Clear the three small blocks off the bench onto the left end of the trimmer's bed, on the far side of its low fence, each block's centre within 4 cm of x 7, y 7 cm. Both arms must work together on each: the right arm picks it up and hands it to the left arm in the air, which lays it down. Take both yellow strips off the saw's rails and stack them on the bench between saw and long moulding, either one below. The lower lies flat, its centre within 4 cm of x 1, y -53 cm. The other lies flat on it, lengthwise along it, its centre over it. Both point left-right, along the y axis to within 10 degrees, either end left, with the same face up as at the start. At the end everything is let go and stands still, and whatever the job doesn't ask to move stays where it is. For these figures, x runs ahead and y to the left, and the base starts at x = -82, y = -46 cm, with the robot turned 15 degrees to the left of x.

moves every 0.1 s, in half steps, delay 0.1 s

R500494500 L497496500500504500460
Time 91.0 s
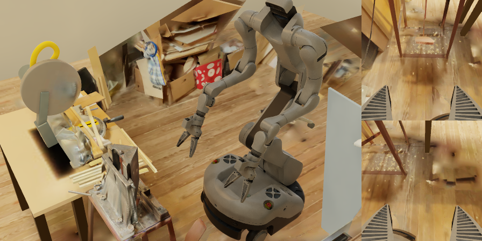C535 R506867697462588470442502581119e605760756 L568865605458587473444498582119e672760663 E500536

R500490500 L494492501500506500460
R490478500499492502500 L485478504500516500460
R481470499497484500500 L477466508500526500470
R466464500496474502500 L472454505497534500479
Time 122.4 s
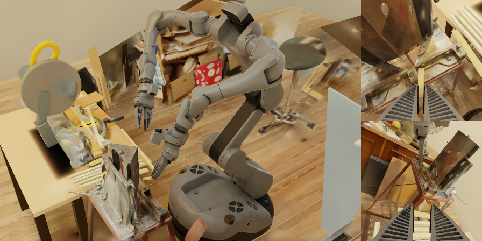C535 R454770623497543410420445477032e476699776 L474780536454587482473506596010e580655565 E500536

L553506384510454514491e547522490
L524502451504482505491e519510496
L507500485
hold
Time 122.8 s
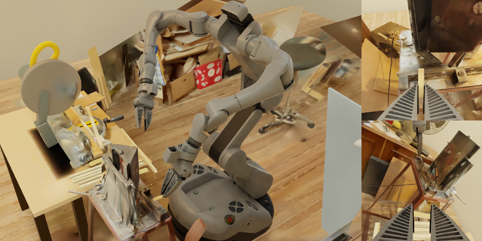C535 R454770622497543410420445477032e475699776 L481780522453585476455500589010e587658564 E500536

hold
hold
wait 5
R500506500502498501500e497500498
R497522501507492504500e490502489
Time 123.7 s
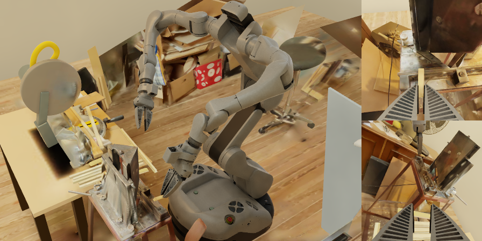C535 R455770622498543410420445476032e475699775 L482780521453585476454500589010e588658564 E500536

R490544501513486509500e480504475
R486562503521480511500e472506463
R481578507527476513500e467508452
R471590512533474515500e462510442
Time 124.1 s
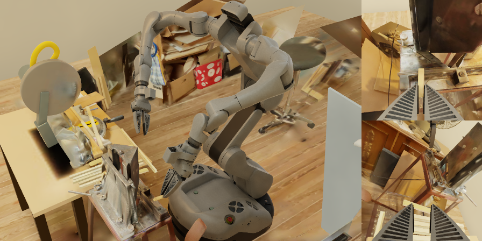C535 R452781623506555417428444458032e470700768 L482780521453585476454500589010e588658564 E500536

R459596519538472515500e461512432
R448592526542472516500e462514423
R440584530545476515500e466514416
R435572534546478513500e470514411
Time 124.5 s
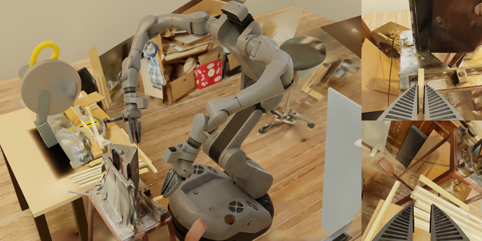C535 R441798628512578439445454430032e463702754 L482780521453585476454500589010e588658564 E500536

R433558537545482512500e476514408
R437542538544486510500e484514411
R447530542543490507500e490514412
R457520541540494505500e496514418
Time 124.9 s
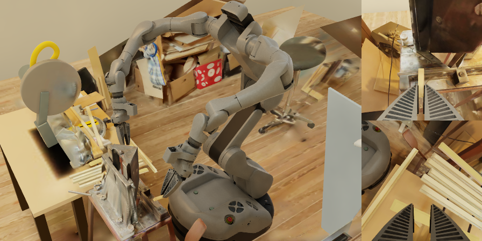C535 R427805637511594468455476414032e459704736 L482780521453585476454500589010e588658564 E500536

R467510540535496501500e502512427
R476504537531498501500e504510436
R486502532524500499500e507510449
R494502524518500498500e505508463
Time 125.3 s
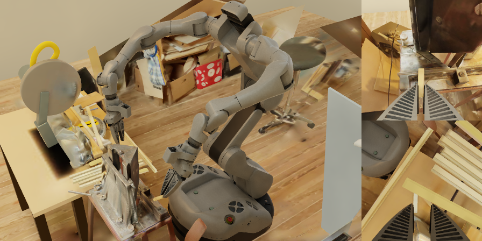C535 R421805644511599489457495410032e459705723 L482780521453585476454500589010e588658564 E500536

R498504518512500500500e504506479
R499504509e502504494
R503508507
R499510509
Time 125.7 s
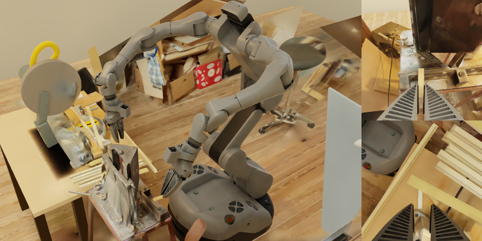C535 R421804645511599494457499410032e460705720 L482780521453585476454500589010e588658564 E500536

R500508507
R498508506
R497508508
R498506506
R501504503
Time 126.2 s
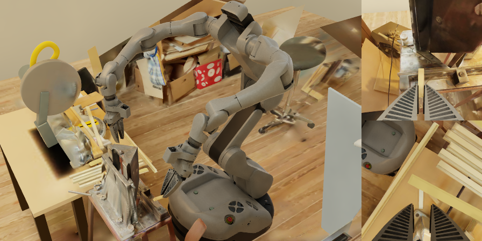C535 R421805646511599494457499410032e460706720 L482780521453585476454500589010e587658564 E500536

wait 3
R501512498 L493500493
R504522498 L485498486501498498491
R503530499 L479498484
R502532501e499496490 L476502489501496498491
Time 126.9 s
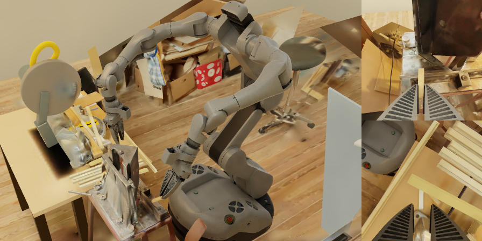C535 R421808646510599494456499410032e460707719 L479780518453585476454500589010e584658564 E500536

R502532501e500494488 L478504490
R492514490 L476504489
R495520492 L476506489501498498491
R501528498 L475508491501496498491
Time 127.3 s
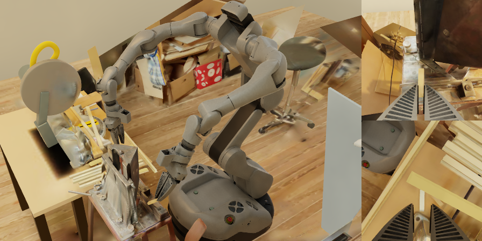C535 R421814646510599494456499410032e461708717 L475780515455585475452500587010e578658565 E500536

R503532499 L477510492
R502532501 L477512492503498499491
R502532501e506504483 L477514492503496499491
R502532501e505504482 L479516491
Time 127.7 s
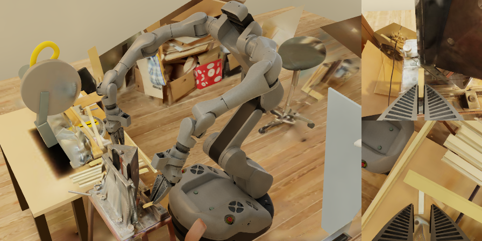C535 R422821648511599495456501410032e462710715 L471782513456586474449500586010e571660566 E500536

R495518490 L480520494502498497491
R497520491 L482522495
R503526499 L483524496501498498491
R504524498 L487526498501496498491
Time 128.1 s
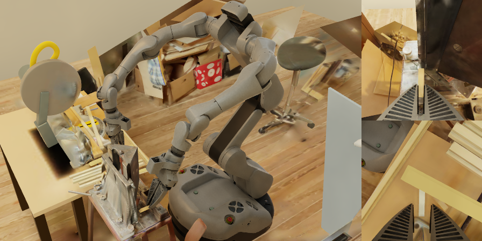C535 R420825647510599494456500410032e464713712 L468786510457587474448500585010e564662567 E500536

R502518497 L487528501
R502514497 L488528500503496499491
R502508497 L492524502
R502506497 L493522503
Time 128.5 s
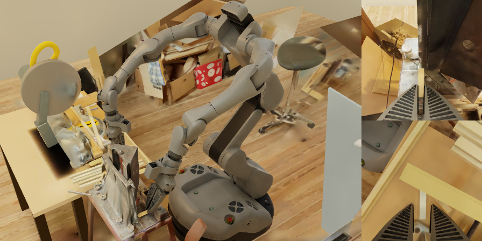C535 R420828647511599495456500410032e466715710 L466790510459587474446500584010e560666568 E500536

R501502496 L495518504500498500491
R501502496 L495512504
R501502496 L495506504
R502502497 L494506506
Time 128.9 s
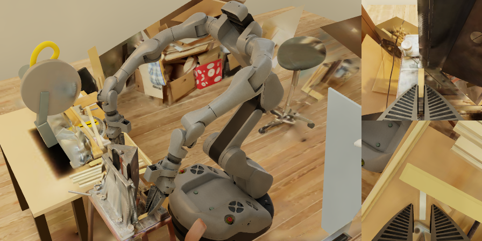C535 R420828647511599495457500410033e466715710 L466793510459587473445500584010e559667569 E500536

R502502497500502500475 L495502504
R502502497500500500475 L493500503
R504498501498500499490 L493500503502498501514
R509494504 L493500503502498501508
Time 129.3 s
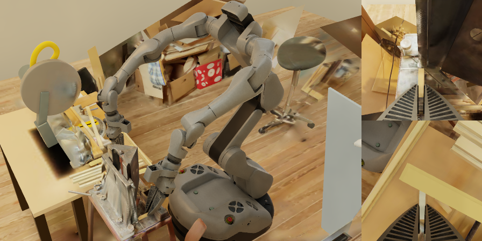C535 R421828647511599494456500410010e465713712 L466793510459587474445500584011e559667569 E500536

R516484515e466450549 L500482507500502500506
R521474523e460436565 L506466513
R535454535491506499500 L510446528495510497500
R543444537479510499500 L512434544492516495500
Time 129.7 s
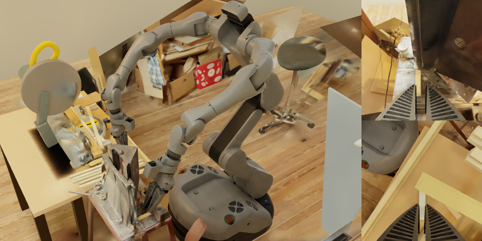C535 R428825651512599492456498410010e461706725 L466788514459587474448501585017e562663568 E500536

R539448542474514495500 L508440546491518496500
R531454532472516496500 L504452541491518496500
R524468523472518496500 L506470530493514496528
R518474516472518496500 L505476522495510497528
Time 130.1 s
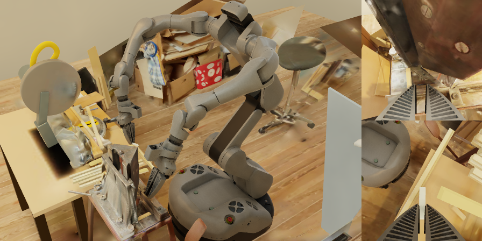C535 R436817657513595472448482417010e460699749 L466778523458587474459507591030e569656567 E500536

R516480513470518495500 L506484516495508497515
R518484509468516494500 L506488516496506499500
R518492512476514494500 L507492512497504498500
R517496511480512494500 L506494506497504498500
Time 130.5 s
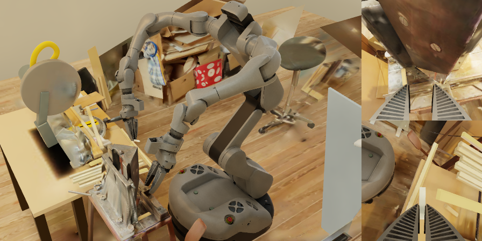C535 R438813658511587452439468428010e467699764 L467775527457586474463509592044e571653568 E500536

R514496507483508496500 L504496505
R514500507489506495500 L505498503498504499500
R509502504495502497500 L507500500
R505502503 L506502499
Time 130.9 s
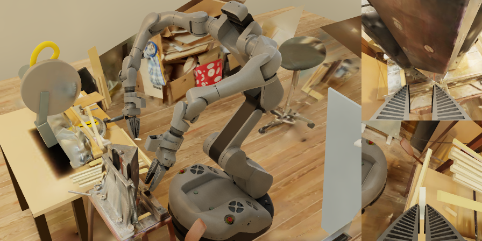C535 R440812659511582444436463433010e470700769 L467774528456586474465510593044e572653568 E500536

L506502499
L507502497
L506502499
L504502498
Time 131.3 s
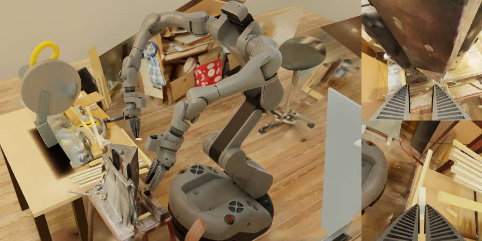C535 R440812659511582444435463433010e471700769 L467774528457586474465511593044e572653568 E500536

hold
hold
R504492486496502499500e500498500
R514470452486504500500e499494502
R528434409472506499500e499488502
